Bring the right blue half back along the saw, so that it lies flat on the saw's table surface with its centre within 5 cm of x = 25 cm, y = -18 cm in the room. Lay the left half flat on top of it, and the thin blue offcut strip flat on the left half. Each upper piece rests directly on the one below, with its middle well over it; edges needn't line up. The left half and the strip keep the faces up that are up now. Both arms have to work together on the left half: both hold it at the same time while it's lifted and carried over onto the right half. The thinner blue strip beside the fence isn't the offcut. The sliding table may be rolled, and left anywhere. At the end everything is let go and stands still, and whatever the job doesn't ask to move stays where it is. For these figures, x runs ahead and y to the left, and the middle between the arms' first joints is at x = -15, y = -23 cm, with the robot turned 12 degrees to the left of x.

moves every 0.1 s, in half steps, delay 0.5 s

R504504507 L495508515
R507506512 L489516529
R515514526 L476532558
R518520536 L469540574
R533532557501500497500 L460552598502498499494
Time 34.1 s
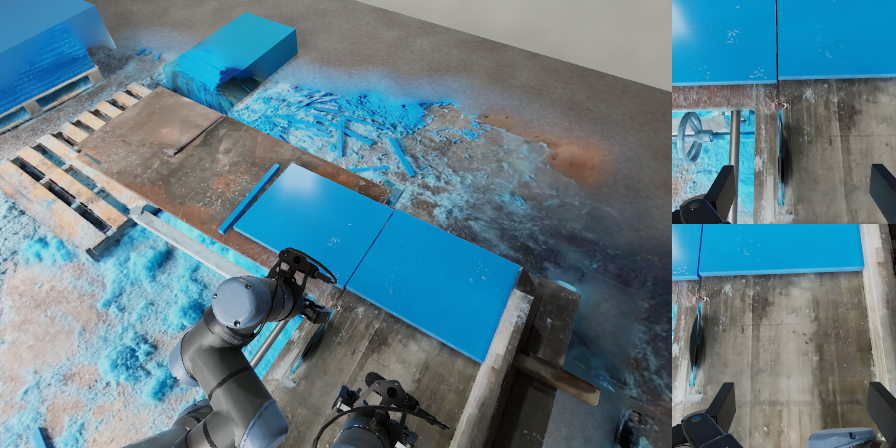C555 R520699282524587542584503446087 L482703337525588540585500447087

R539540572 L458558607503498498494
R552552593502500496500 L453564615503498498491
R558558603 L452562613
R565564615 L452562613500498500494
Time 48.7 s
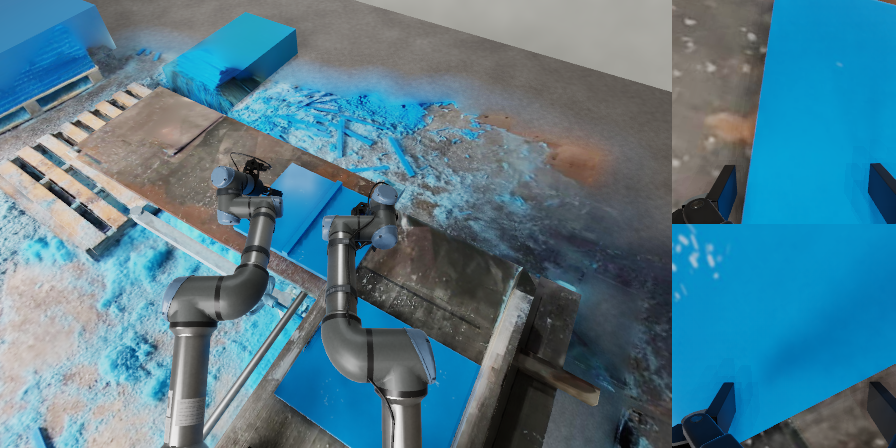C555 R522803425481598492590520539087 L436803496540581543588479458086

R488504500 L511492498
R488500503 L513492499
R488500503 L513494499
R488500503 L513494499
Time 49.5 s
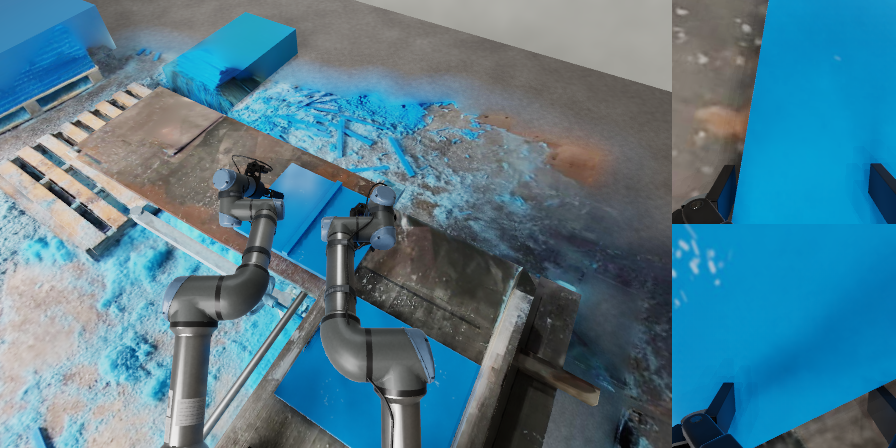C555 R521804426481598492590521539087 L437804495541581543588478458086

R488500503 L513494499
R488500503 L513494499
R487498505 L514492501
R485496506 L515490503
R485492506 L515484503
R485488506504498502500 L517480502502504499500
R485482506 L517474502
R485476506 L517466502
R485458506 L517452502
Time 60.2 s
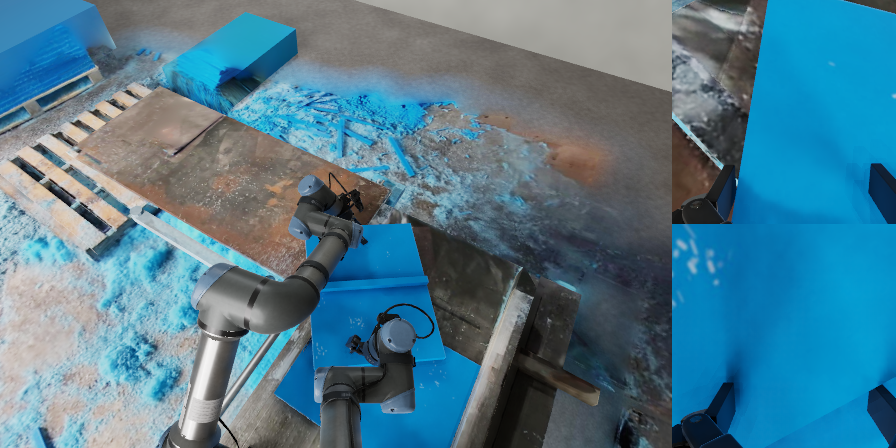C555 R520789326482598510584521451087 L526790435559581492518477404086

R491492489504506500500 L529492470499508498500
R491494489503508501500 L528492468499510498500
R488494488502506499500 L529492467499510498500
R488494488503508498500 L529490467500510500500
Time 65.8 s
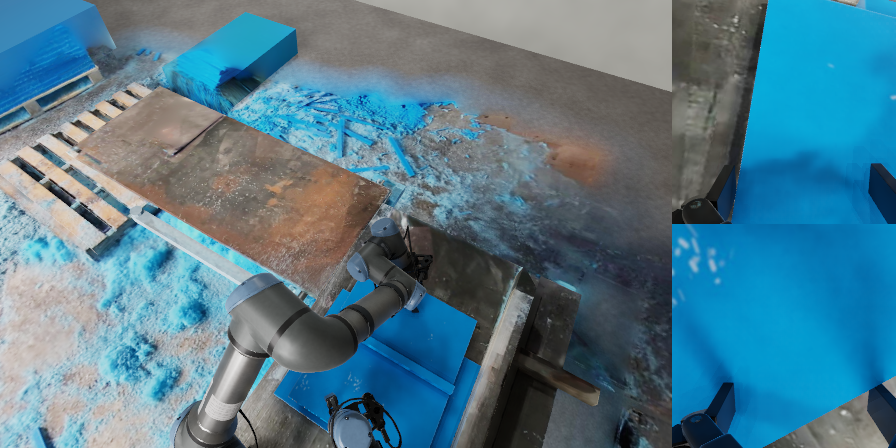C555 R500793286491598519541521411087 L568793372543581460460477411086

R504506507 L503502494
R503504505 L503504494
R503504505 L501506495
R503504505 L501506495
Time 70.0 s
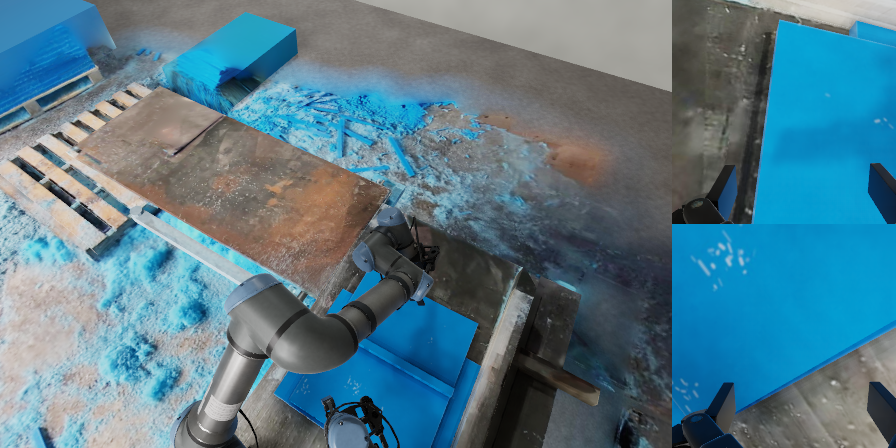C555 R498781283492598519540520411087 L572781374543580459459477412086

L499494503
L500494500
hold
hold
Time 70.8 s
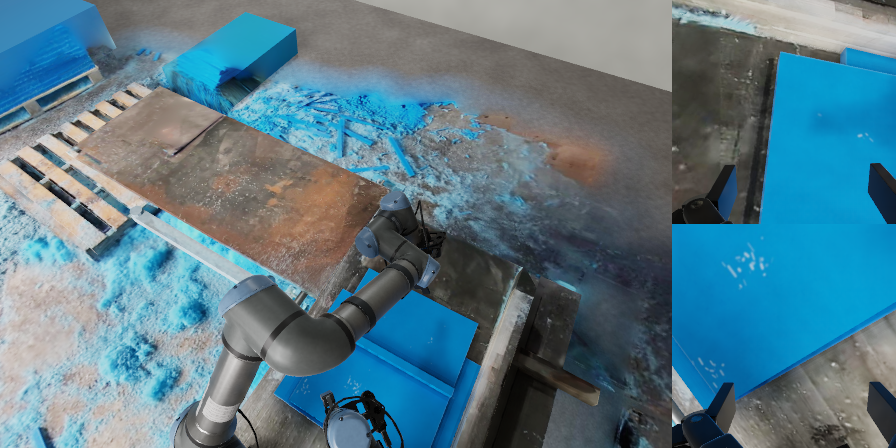C555 R498769283492598519540521411087 L573768377543580459459478412086

hold
hold
hold
hold
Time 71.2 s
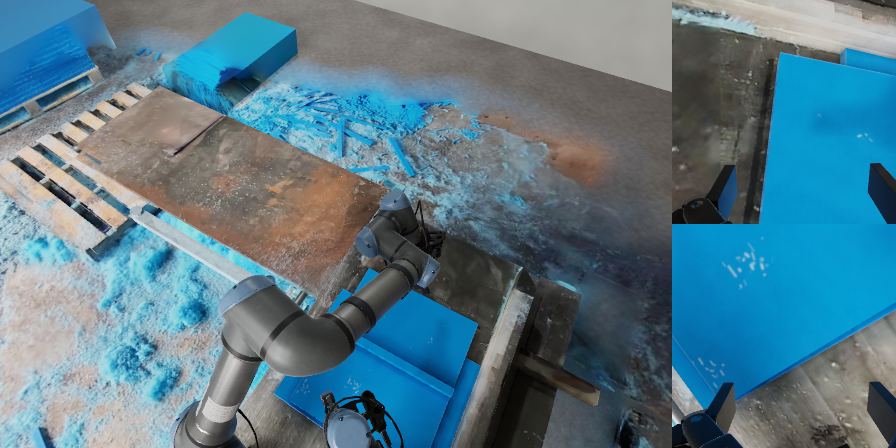C555 R498769283492598519540521411087 L573768377543580459459478412086

hold
hold
hold
hold
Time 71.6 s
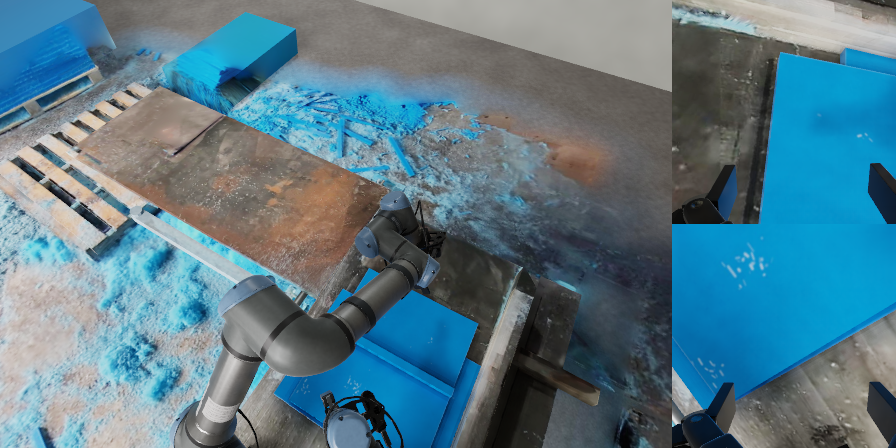C555 R498769283492598519540520411087 L573768377543580459459478412086

done
